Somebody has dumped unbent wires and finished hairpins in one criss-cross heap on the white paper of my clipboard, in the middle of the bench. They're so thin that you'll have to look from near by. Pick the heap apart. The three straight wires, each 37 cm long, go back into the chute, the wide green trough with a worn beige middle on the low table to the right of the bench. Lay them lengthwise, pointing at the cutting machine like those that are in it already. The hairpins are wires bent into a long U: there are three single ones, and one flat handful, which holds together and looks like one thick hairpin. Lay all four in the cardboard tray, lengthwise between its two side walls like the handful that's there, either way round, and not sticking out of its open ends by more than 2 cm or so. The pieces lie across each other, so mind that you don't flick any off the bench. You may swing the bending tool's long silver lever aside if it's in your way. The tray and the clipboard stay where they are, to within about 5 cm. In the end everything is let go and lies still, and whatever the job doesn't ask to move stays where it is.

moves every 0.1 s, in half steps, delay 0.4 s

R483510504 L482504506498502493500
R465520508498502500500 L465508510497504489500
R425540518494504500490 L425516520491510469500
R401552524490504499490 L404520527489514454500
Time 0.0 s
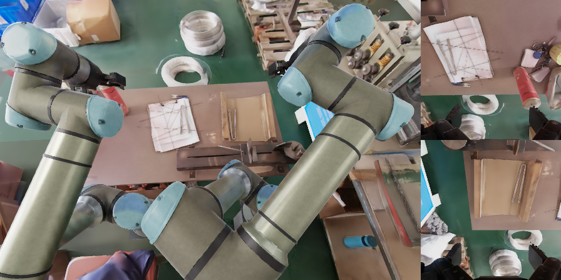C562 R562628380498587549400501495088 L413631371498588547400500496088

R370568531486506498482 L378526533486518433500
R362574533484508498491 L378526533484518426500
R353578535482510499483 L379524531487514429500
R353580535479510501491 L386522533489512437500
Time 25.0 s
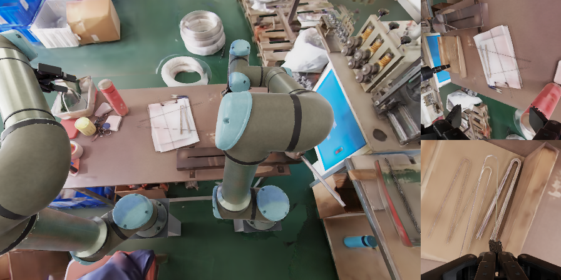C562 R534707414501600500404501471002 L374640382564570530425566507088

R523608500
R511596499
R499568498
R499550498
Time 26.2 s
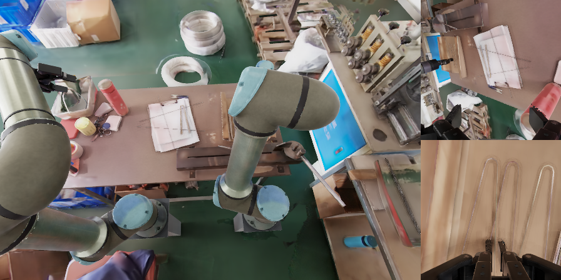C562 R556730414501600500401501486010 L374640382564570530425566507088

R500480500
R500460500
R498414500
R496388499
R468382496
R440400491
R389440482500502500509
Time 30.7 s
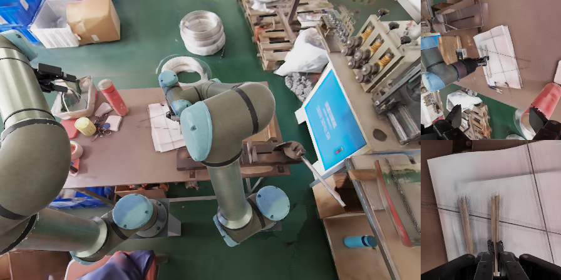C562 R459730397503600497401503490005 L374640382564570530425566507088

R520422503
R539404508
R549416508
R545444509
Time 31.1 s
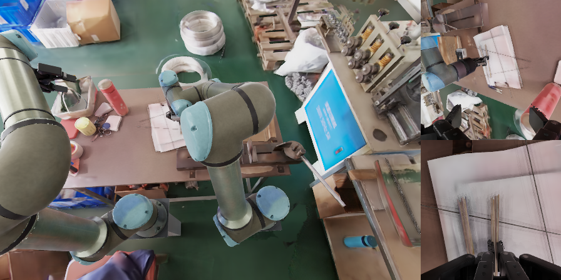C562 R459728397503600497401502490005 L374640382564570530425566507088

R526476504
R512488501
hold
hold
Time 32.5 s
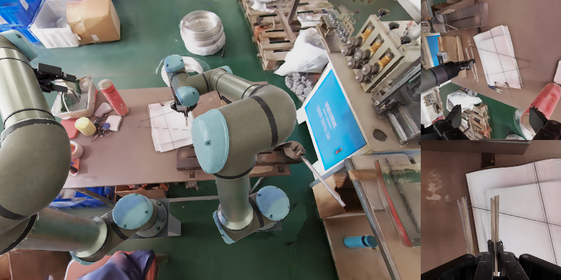C562 R468712398503600497401502490005 L374640382564570530425566507088

R649480507503510505495
R659486508503512505495
R659490508503512505495
R659496508503512503495
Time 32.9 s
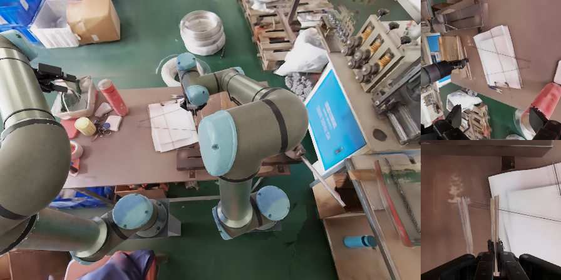C562 R482710398503600497400502492005 L374640382564570530425566507088

R660498506503512505495
R643516506503508503495
R627532505501506502495
R581570504
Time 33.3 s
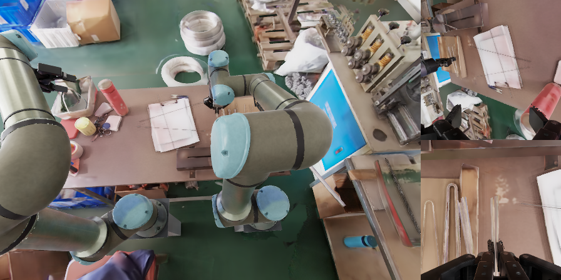C562 R513707400499600499400499501005 L374640382564570530425566507088

R551598503
R516604500
R508588500
R500560500
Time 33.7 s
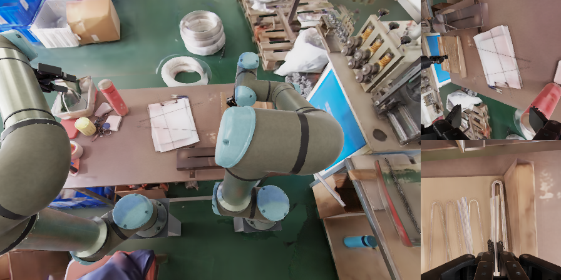C562 R537712401498600500400498505005 L374640382564570530425566507088

R500542500
R500518500500500500514
R500508500500500500514
R500502500500500500514
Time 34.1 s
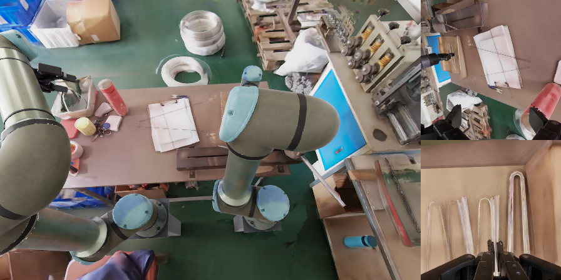C562 R539727401498600500400498505005 L374640382564570530425566507088

hold
hold
hold
R500480500
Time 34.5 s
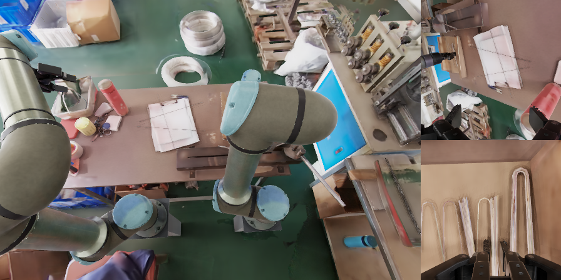C562 R539730401498600500400498505019 L374640382564570530425566507088

R500458500
R498412501
R495384503
R464382505
R433402504500498500500
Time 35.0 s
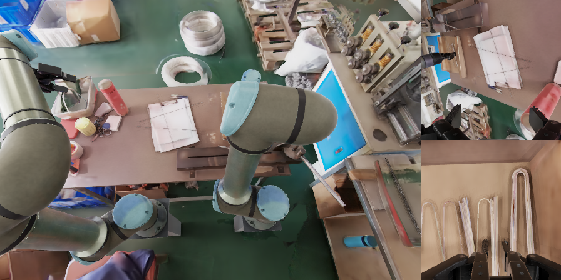C562 R539728400498600500400498505019 L374640382564570530425566507088

R382444503500492500492
R354470504500486500492
R332494504500480500493
R331496506499478498500
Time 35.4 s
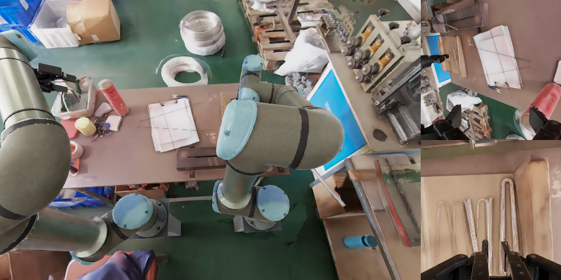C562 R533709401498600500400498504019 L374640382564570530425566507088

R330498504499476498500
R330498504500476498500
R330498504500476500500
R332496504500476500500
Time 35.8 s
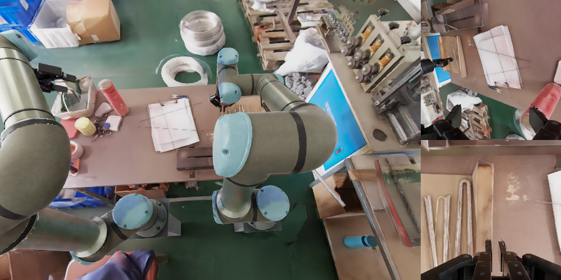C562 R506705401498600499400498494011 L374640382564570530425566507088

R332496504499478498500
R330498504499478498500
R340518505500482498500
R351536503500486500500
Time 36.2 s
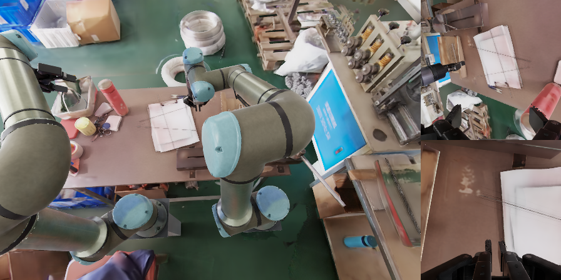C562 R475705402499600499402499479011 L374640382564570530425566507088

R395572500500494500500
R429592503
R473588501
R487564501
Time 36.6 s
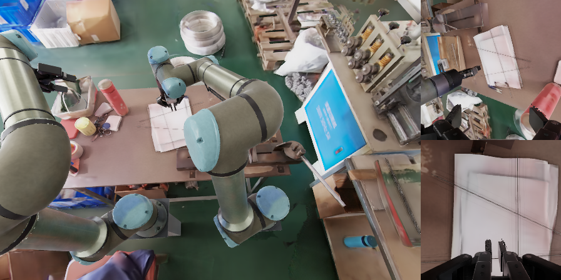C562 R449706403500600499405500468011 L374640382564570530425566507088

R498530500
R498514500
hold
hold
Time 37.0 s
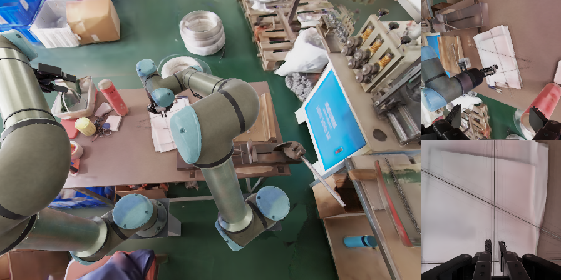C562 R437721403500600499406500466011 L374640382564570530425566507088

hold
hold
R500514500
R500530500
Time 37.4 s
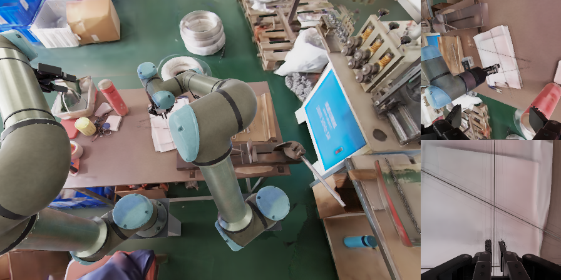C562 R437724403500600499406500466011 L374640382564570530425566507088

R502538500
R502534499
R502522499
R502516499
R500508500
R500506500
R500502500500500500489
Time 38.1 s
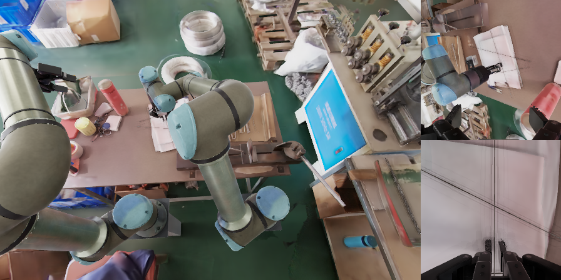C562 R437730403500600499406500466011 L374640382564570530425566507088

R502502500500500500489
R502502500500500500489
hold
hold
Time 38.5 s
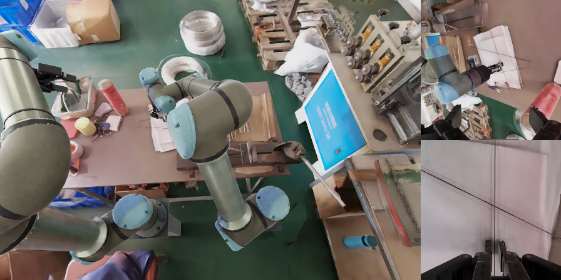C562 R437730403500600499406500466011 L374640382564570530425566507088

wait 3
R500488500
R500474500
R506444500
R512422503
R530416504
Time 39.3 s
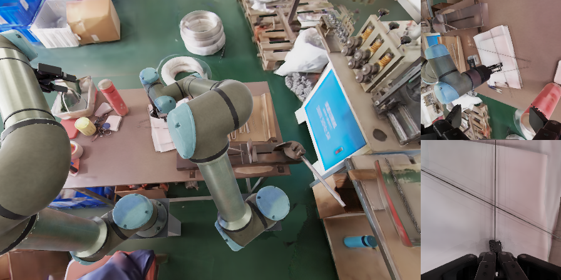C562 R437730403500600499406500466001 L374640382564570530425566507088

R544424505
R544446505
R532464502
R516484502
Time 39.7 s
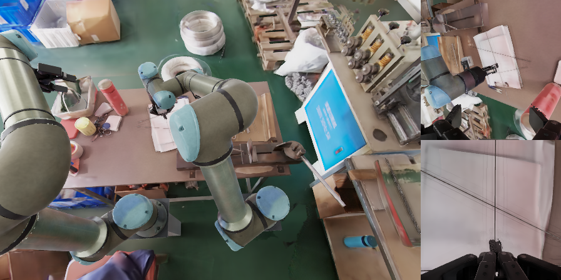C562 R439720403501600498406500466001 L374640382564570530425566507088

R506490500
R502496500
R500496500
R500496500
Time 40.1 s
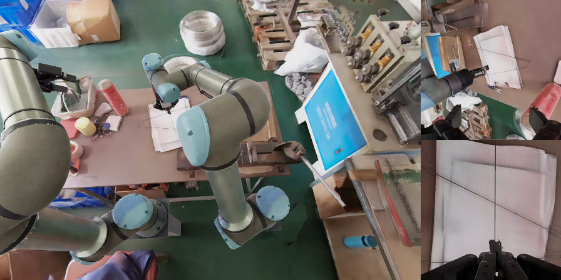C562 R445713403500600498406500466001 L374640382564570530425566507088

R500494500
R500496500
hold
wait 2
R519492499
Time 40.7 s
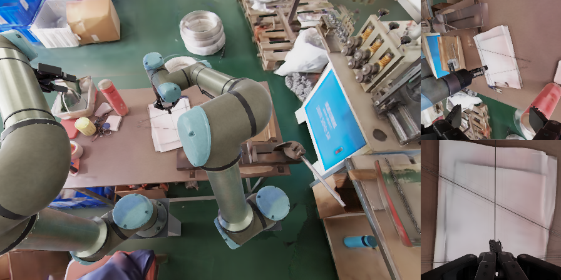C562 R446712403500600499406500466001 L374640382564570530425566507088

R536486495
R579472489
R605464484502500500499
R637454479
R648450478504502501499
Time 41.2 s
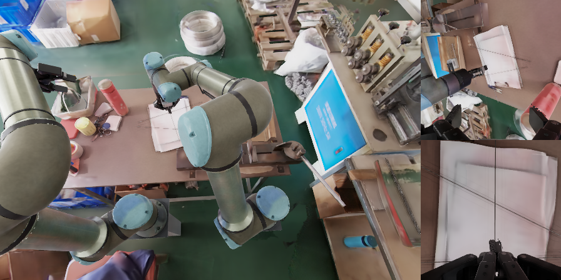C562 R448711403500600499406500466001 L374640382564570530425566507088

R658450478504502501499
R658452478506502501499
R661460477
R661466477502502500499
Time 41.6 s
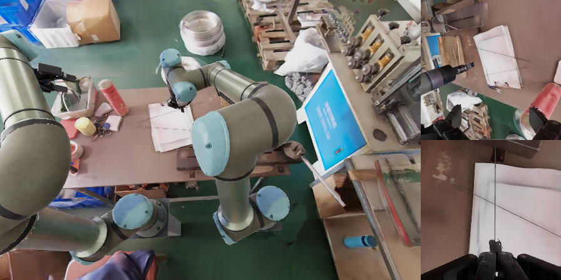C562 R470704400500600500406500466001 L374640382564570530425566507088

R663476478500506500499
R663480478502508500499
R665490478501508502499
R665494478501508502499
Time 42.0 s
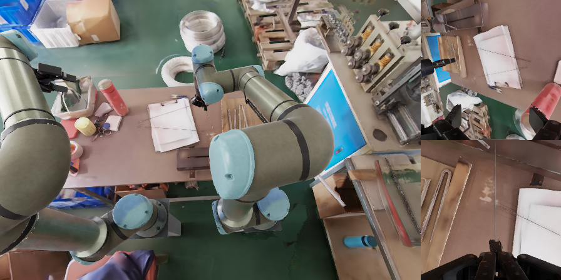C562 R495697396499600503406500467001 L374640382564570530425566507088

R664500480500510502499
R665500478502510500499
R665500478502512500499
R665500478502512500499
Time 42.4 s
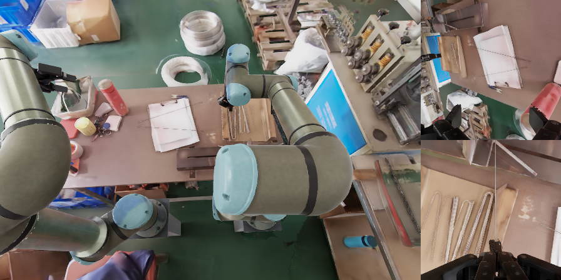C562 R529693392499600503404500472001 L374640382564570530425566507088

R665502478502512500499
R664504474502510500499
R663506469502510500499
R661508467502510500499
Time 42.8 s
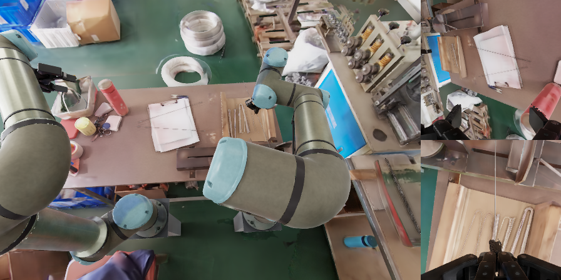C562 R555693389499600505402500478001 L374640382564570530425566507088

R661512461502510500499
R660512456502508500499
R657516449500506500499
R656518445
